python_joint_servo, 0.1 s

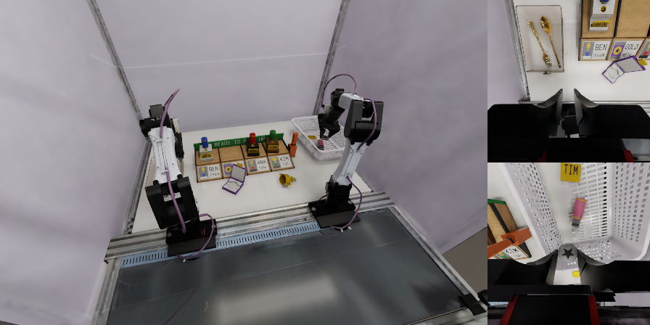R joints -20 96 81 -50 -4 -9, 352 -425 143, 42 -8 -91, -16 -99 1, 43. L joints 10 55 66 -66 7 8, 208 326 228, 58 -1 -81, 0 -100 1, 25. Camera -432 176 756, 72 -14 -68, -19 -98 0
right.servo_j([-0.343, 1.679, 1.410, -0.868, -0.068, -0.165])
right.gripper.move(0.043)
left.servo_j([0.170, 0.964, 1.157, -1.154, 0.118, 0.132])
left.gripper.move(0.025)

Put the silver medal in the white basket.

right.servo_j([-0.394, 1.876, 1.570, -0.731, -0.006, -0.006])
right.gripper.move(0.000)
left.gripper.move(0.024)
